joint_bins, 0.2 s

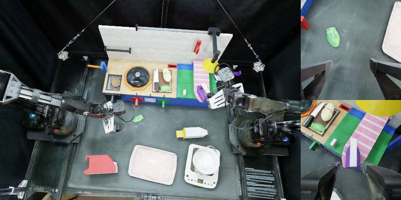R joints -5 -35 39 -34 65 64, 125 -221 249, 54 32 -77, 51 -86 0, 36. L joints 3 -19 62 -13 11 -2, 7 171 81, -2 -58 -81, -95 -23 19, 61. Camera -230 26 990, 38 1 -93, 6 -100 1

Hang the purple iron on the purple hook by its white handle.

124 131 130 128 121 126 152 128 128 128 128 128 128 255
